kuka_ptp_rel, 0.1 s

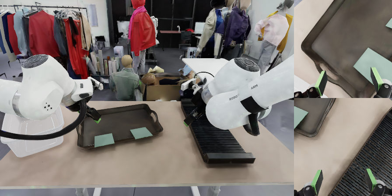R joints 19 -17 4 -158 1 172 -17, 466 -211 250, 47 19 -86, 63 -76 17, 88. L joints -20 -17 0 -157 -1 171 13, 479 235 248, 48 -19 -86, -49 -87 -8, 88. Camera -128 7 662, 89 -3 -46, -2 -100 2

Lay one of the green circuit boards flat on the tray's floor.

R: PTP_REL {A1 -1.71, A2 0.96, A3 2.78, A4 2.01, A5 -1.31, A6 -2.72, A7 3.89}
L: PTP_REL {A1 2.34, A2 0.03, A3 -2.89, A4 0.96, A5 1.27, A6 -2.57, A7 -4.83}
